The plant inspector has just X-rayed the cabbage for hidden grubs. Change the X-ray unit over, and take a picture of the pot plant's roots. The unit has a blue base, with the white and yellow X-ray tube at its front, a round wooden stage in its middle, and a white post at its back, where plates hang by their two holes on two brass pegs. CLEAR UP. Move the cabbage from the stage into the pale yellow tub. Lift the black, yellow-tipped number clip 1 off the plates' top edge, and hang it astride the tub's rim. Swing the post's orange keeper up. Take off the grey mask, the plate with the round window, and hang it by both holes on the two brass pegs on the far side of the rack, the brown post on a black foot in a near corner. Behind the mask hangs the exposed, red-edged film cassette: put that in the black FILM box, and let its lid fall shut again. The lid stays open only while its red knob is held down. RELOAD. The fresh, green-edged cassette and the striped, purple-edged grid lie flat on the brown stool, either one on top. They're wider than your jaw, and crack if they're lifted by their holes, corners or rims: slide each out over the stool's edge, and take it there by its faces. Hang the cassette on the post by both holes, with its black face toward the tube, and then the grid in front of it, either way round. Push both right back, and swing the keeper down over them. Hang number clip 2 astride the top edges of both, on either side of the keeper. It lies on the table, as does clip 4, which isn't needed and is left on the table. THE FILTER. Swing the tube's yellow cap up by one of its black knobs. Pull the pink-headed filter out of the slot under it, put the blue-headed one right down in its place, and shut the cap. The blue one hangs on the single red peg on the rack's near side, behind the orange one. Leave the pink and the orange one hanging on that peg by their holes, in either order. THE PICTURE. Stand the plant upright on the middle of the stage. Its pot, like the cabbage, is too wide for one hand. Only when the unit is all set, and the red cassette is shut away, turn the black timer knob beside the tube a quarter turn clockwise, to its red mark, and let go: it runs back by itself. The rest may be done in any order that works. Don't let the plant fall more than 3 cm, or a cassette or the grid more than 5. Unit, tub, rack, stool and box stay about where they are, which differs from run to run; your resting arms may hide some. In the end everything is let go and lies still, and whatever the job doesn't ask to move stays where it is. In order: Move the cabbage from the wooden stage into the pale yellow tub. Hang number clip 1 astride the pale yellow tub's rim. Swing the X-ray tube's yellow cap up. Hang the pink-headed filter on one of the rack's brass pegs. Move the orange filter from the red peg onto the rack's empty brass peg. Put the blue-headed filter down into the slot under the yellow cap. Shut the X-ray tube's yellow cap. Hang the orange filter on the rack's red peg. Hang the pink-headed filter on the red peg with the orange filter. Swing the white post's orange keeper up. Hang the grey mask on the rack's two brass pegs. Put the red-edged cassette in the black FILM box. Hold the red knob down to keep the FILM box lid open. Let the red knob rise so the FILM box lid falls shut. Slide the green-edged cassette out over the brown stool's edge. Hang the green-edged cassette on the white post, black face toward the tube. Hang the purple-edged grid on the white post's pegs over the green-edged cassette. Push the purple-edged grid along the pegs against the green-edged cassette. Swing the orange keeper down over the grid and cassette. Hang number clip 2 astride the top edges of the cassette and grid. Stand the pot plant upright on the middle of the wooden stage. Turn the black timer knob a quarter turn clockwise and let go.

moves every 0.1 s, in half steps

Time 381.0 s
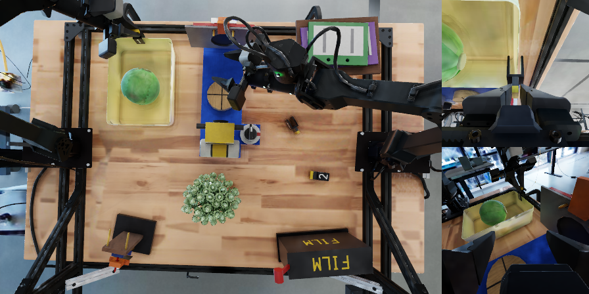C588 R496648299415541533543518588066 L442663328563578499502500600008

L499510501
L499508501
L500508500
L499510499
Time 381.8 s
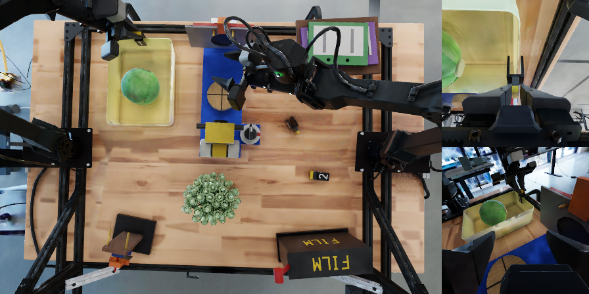C588 R496648299415541533543518588066 L442666328563578499502500600008

L499508501
L500510500
L500508500
L500504500
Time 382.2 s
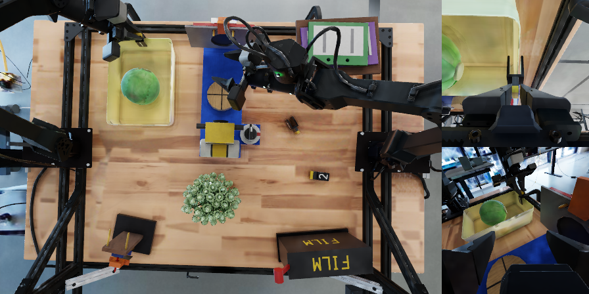C588 R496648299415541533543518588066 L442668328563578499502500600008

hold
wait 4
R506496489500496497495 L500500500501500501521
R509496478502494493495 L500500500500500500521
R512494472502492490500 L500502500500500500517
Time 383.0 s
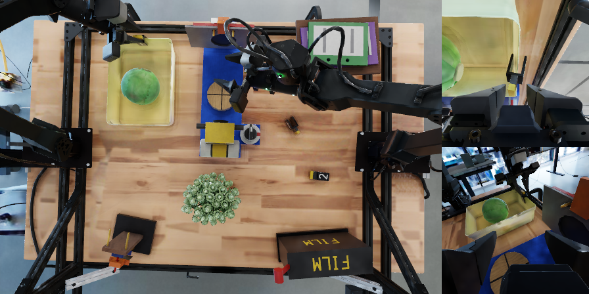C588 R497648297415543531541517590062 L442668328563578499502500600026

R508496482502494493500
R509496483500496494491 L496496498
R509492478500494494491 L490490498
R512490472502492493494 L489484500
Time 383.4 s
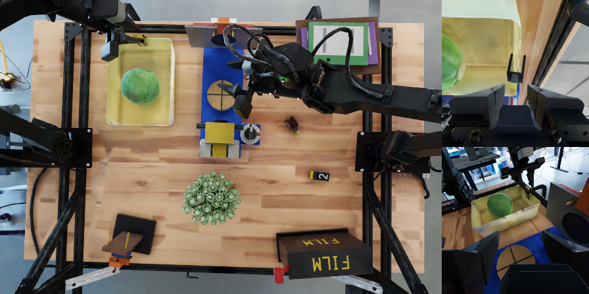C588 R499646293416547528538515591054 L441667328563578499501501600028

R513492473502492493500 L489484500
R515490475502492493500 L489484500
R513492473500492492500 L489486500
R510492479502494493500 L490488498
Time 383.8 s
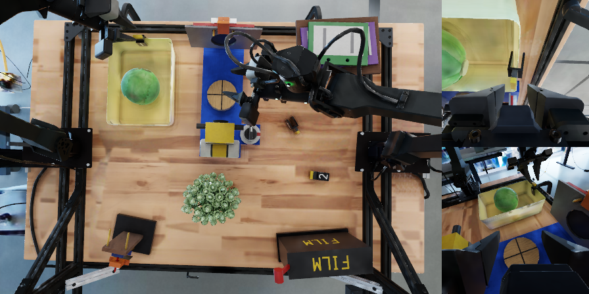C588 R502645288417551523534512593053 L438664328563578499501501600028

R509494478502494496491 L493490501
R512492475502494496491 L494490500
R515490472500492494494 L492490500
R513492473500492494500 L492490500
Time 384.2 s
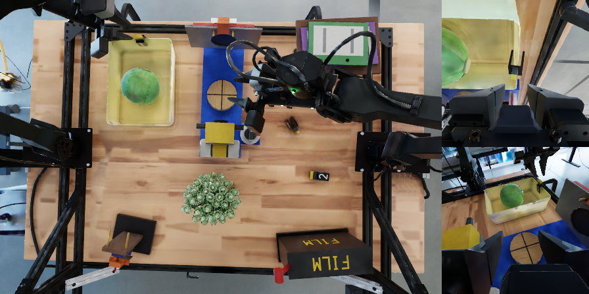C588 R504643283418554520530510595045 L437662328563578499501501600028

R513492473502492496500 L493490501
R513490473502492496500 L493490501
R515492475503492494500 L494490500
R513494473503492494489 L496496498
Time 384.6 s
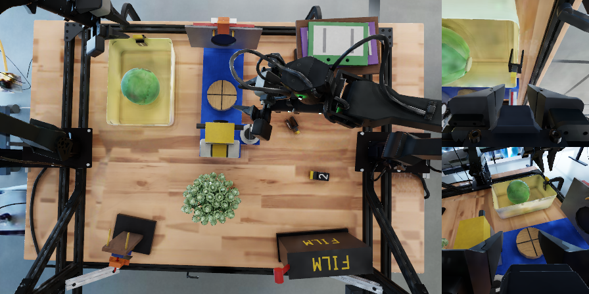C588 R507641278419556516525508597043 L436660328563578499501501600028

R512498472502492496489
R513500473502492496493
R515500472503490494500
R515498475503492494500
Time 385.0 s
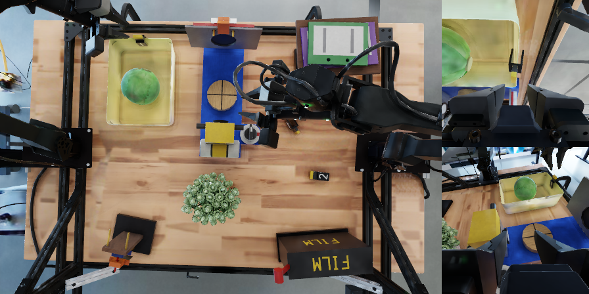C588 R510640273420559512519506598034 L435660328563578499501500600028

R513500476502492496500
R512500478502492496500
R507500485
R506502486501496499494
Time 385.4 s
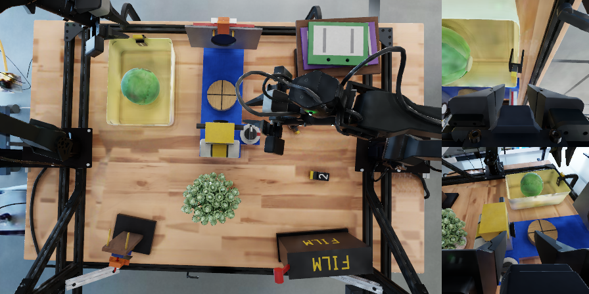C588 R512641269421561509515505599033 L435660328563578499501500600028

R506504486501496499494
R507508485502494496500
R505506485502494496500
R505504487
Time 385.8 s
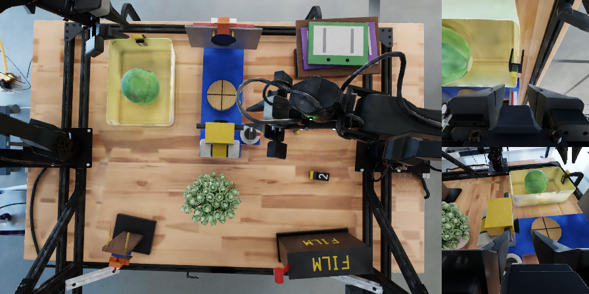C588 R513642266422562507511504599029 L435660328563578499502500600028

R503502489501496499500
R504504490
R503504492501496499500
R504504493
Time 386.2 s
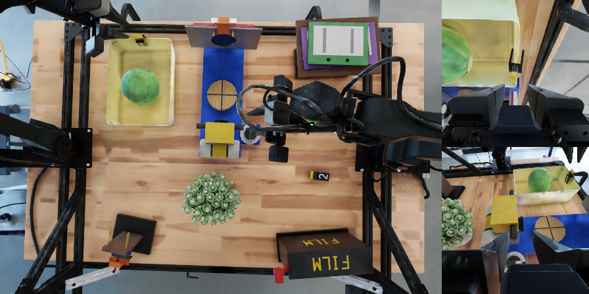C588 R513642264422563505509503600029 L435660328563578499502500600028

R504504493501496499500
R503504494
R500506494
R500504494501498499500
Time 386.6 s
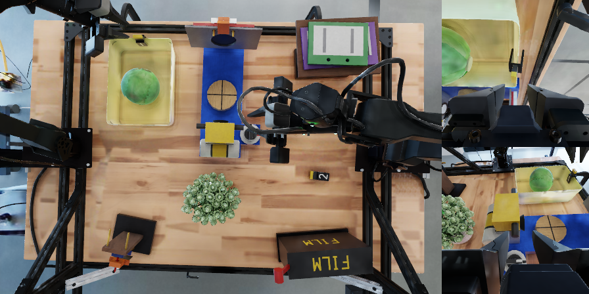C588 R514643264422563504507502600029 L435660328563578499502500600028

R503506494
R503506494501498499500
R503508494
R502506496501498499500
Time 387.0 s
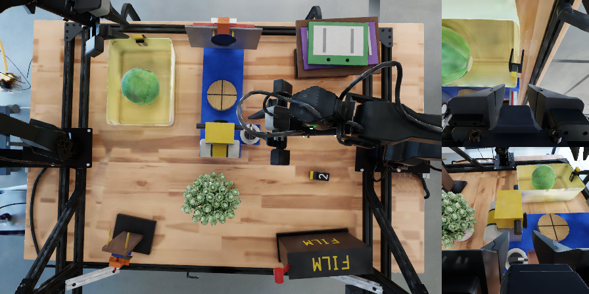C588 R514644262423564504506502600029 L435660328563578499502500600028

R500506494
R502506493501496499500
R502504496
hold
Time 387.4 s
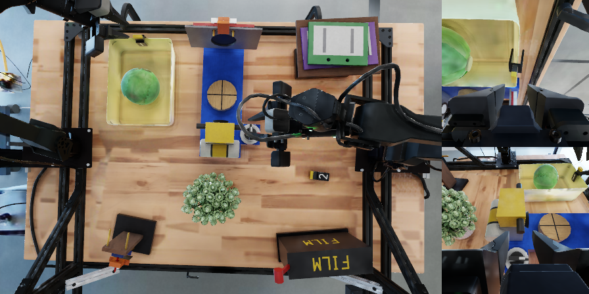C588 R515645262423564503504500600029 L435660328563578499502500600028

hold
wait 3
R489510500
R479516501
R477516502
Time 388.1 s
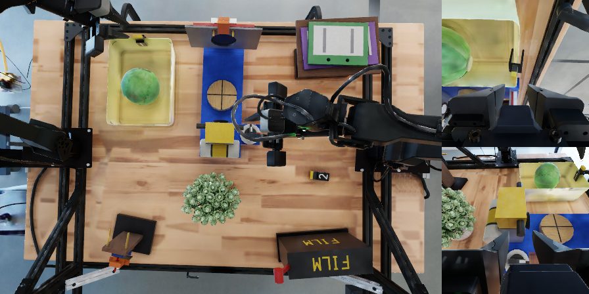C588 R512647262424564503504500600029 L435660328563578499502500600028

R483512502
R487512501
R490508501
R490506501
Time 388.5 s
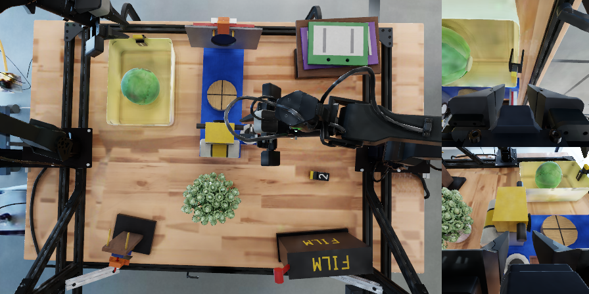C588 R510649262424564503504500600029 L435660328563578499502500600028

R491506503
R492506500
R493506501
R493506501
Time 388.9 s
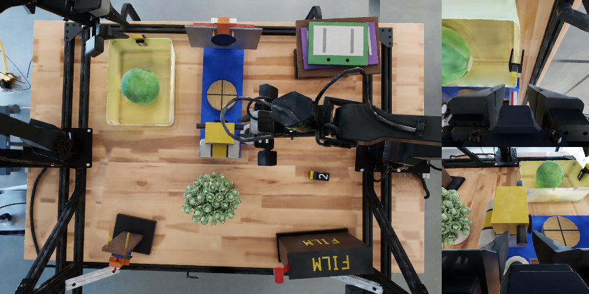C588 R508651262424564503504500600029 L435660328563578499502500600028

R496502501500502500495
R497502500501502499495
R499500501500500500490
R500500500500500500490
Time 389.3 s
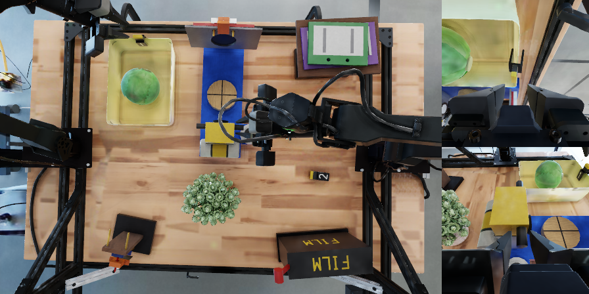C588 R508651262424565503505500600020 L435660328563578499502500600028

R500500500500500500490
R500500500500500500492
R500500500500500500495
hold
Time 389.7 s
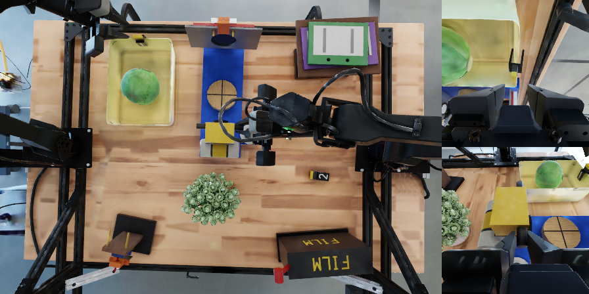C588 R508651262424565503504500600013 L435660328563578499502500600028

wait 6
R500490489
R501478477
R498474469
R499476465499500501506
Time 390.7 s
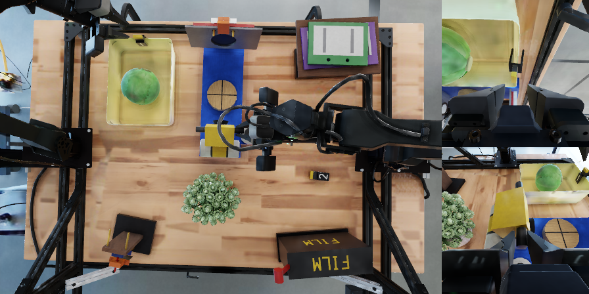C588 R508647259424565505506499600014 L435660328563578499502500600028

R500486459
R498492458
R498498474
R499502479
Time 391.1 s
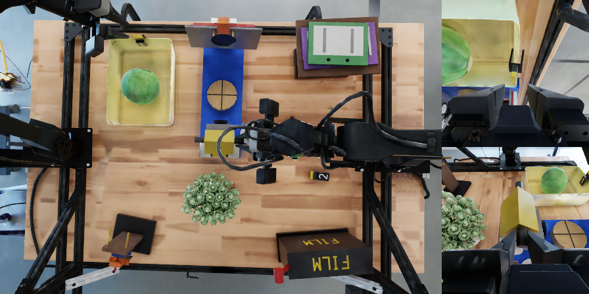C588 R507645253424564505506499600014 L435660328563578499502500600028

R498504474
R499506473
R500506483
R500506486
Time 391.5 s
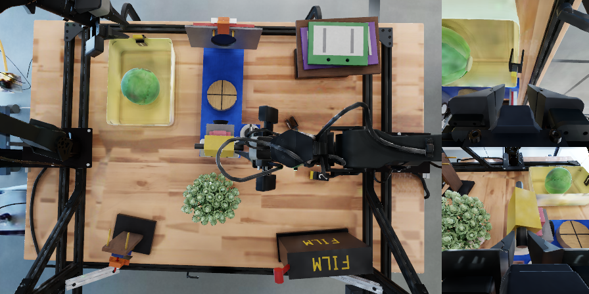C588 R507646249423564505505499600014 L435660328563578499502500600028

R500508486
R500508489
R500508489
R500508489
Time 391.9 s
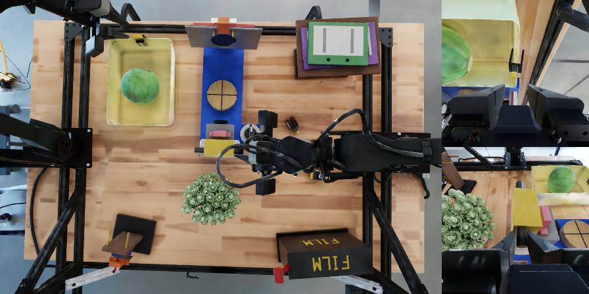C588 R507647247423564504505499600013 L435660328563578499502500600028

R500508489
R500508492
R502504496499500499514
R500502497499500499512
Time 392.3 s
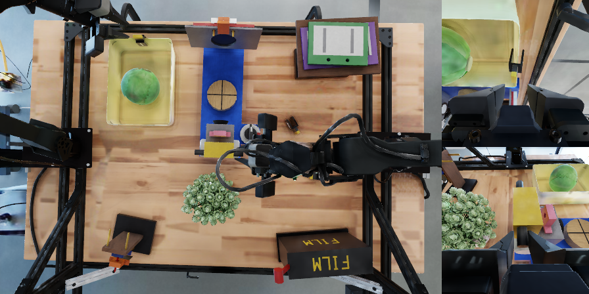C588 R507648246424565504505499600020 L435660328563578499502500600028

R499500499500500500508
hold
hold
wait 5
R510492502 L507496493500502503500
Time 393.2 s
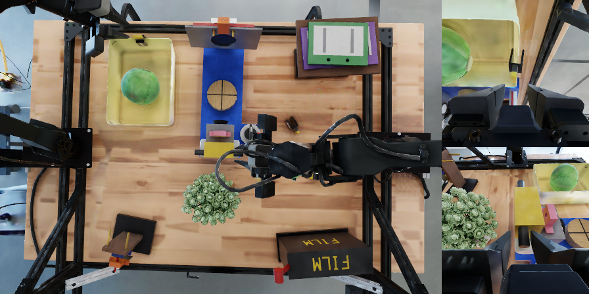C588 R507648245424565504505500600024 L436660327563578499502500600028

R518484502 L513492485
R523480501497498500500 L516490482498502504500
R523478501 L515492481497502506500
R516484502 L510494488
